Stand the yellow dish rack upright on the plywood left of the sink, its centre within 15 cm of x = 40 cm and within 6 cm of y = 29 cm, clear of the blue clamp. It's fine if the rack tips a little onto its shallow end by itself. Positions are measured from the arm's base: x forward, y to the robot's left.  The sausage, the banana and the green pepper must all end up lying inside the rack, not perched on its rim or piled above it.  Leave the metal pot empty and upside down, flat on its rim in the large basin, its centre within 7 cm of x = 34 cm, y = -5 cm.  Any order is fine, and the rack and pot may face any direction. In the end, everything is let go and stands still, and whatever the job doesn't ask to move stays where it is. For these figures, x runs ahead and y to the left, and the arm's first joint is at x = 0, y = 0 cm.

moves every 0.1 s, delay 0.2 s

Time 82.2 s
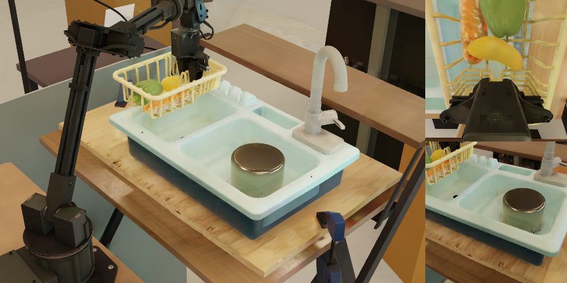C533 R490641515501600501568500427021

R477507515
R473508516
R469507519
R476507514
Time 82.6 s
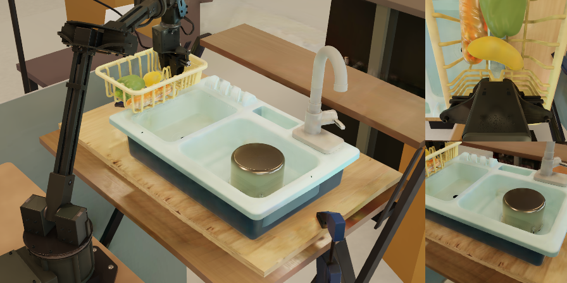C533 R481642520501600500568500427021

R473508515498498500490
R470508518
R478508515
R477518513
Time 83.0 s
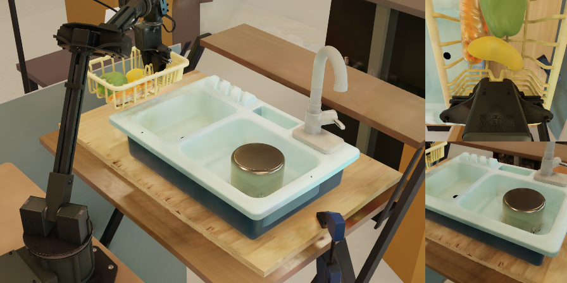C533 R472643526500600499568499427021

R477527512
R484535508
R490541504
R494542498
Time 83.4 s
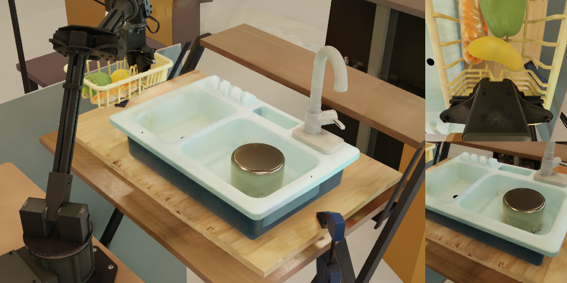C533 R464647531500600499568499427021

R497536498
R498529498
R500524497
R504519497
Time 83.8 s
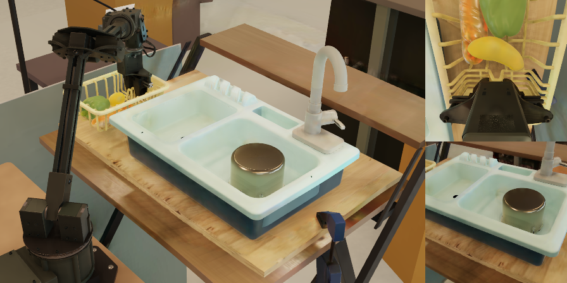C533 R463660531501600498569498428021

R504517496
R503515497
R505512496
R507509496
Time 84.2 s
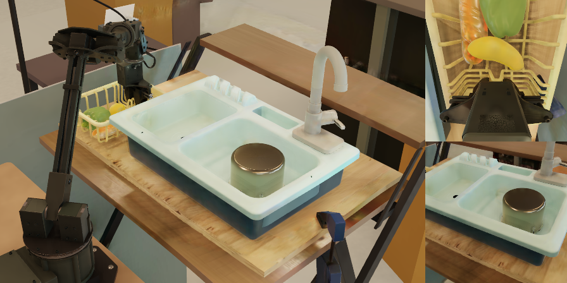C533 R463666530501600498569498428021

R507507496
R507505497501501500490
R504503499501501500514
R502501501501500500510
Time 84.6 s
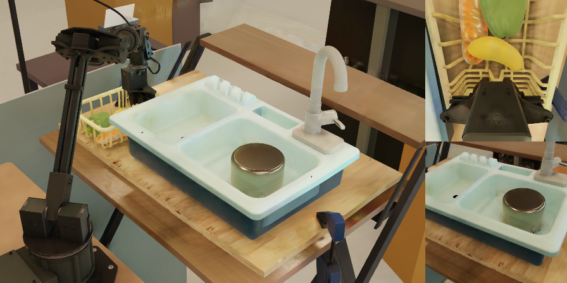C533 R465668529500600497568498427021

R500502501501500500507
R500504500
R500504500
R500504501
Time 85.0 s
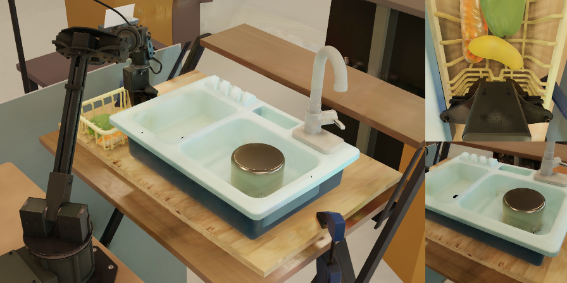C533 R466667529501600498568498427031

R500504501
R500504500
R500503500
R499504500
R499502499
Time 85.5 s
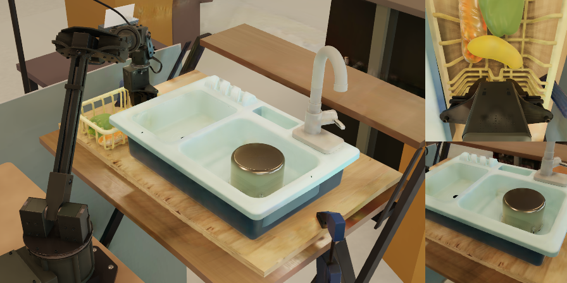C533 R466667529501600499568499427031

hold
hold
hold
hold
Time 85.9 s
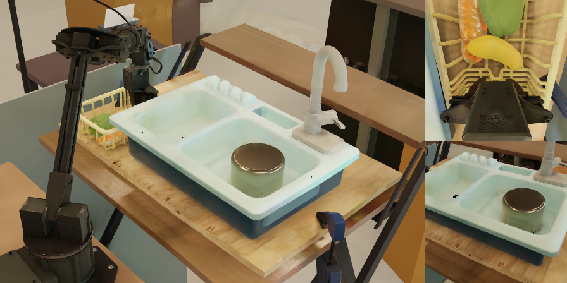C533 R466667529501600499568499427031

R500491500
R500481500
R500463499
R500446498
R498442487502500500525
R496447475502500500525
R495454467502500499513
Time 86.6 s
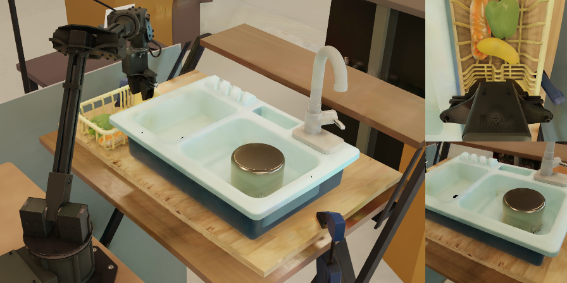C533 R466655528500600498568498427036

R494463465
R496473473
R497481482
R499491490
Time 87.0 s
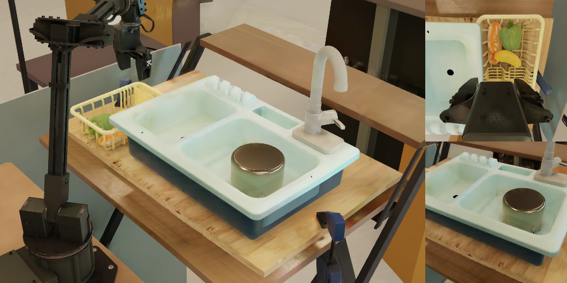C533 R464639517501600502568500427054

R499496495
R500498497
R500498496
R500498497
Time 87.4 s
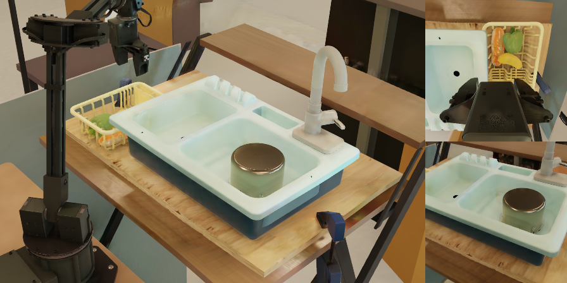C533 R463636514501600502568501427054

R500499497
R500499498
R500498499
hold
hold
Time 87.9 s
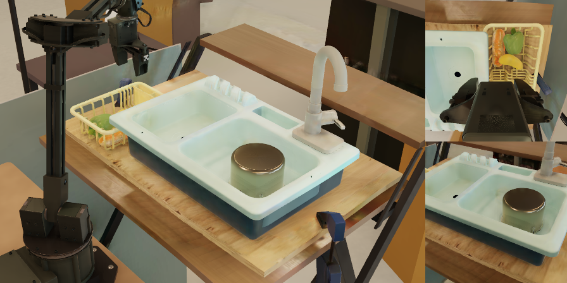C533 R463635514501600501568500427054

hold
hold
hold
hold
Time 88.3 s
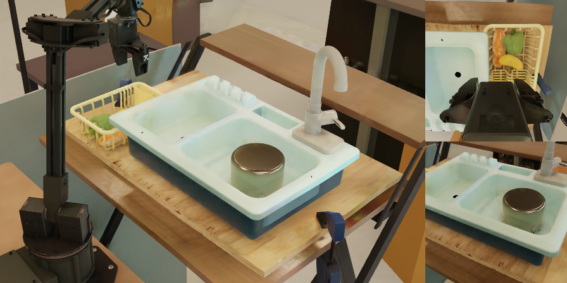C533 R463635513501600501568500427054

hold
hold
hold
hold
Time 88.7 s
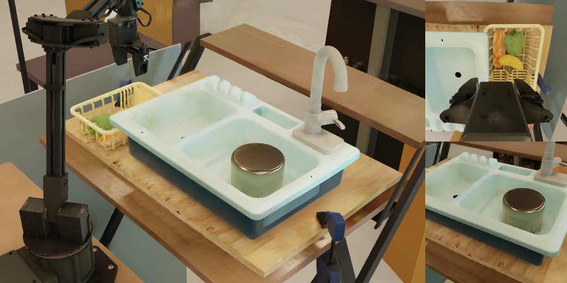C533 R463635513501600501568500427054

hold
hold
hold
hold
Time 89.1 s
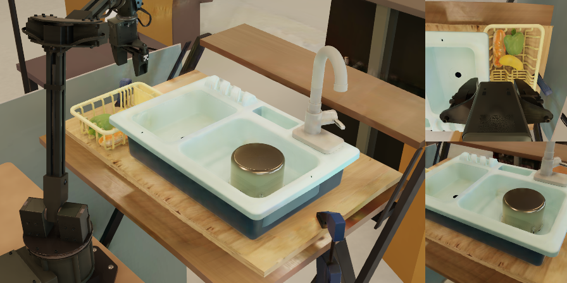C533 R463635513501600501568500427054

done
